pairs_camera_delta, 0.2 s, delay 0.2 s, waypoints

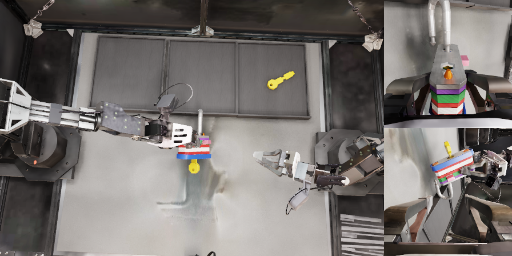R 184 83 923, -90 -15 41, -34 -37 -87, 48. L -4 47 968, 59 20 78, 81 -5 -59, 38. Camera 1061, 0 -23 -97

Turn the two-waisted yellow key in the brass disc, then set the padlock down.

R: position x=+0 y=-1 z=+0 rotation rx=+0.0 ry=+0.1 rz=+0.3 grip=+1 | L: position x=+4 y=+10 z=+1 rotation rx=-3.1 ry=-10.9 rz=+2.5 grip=-38
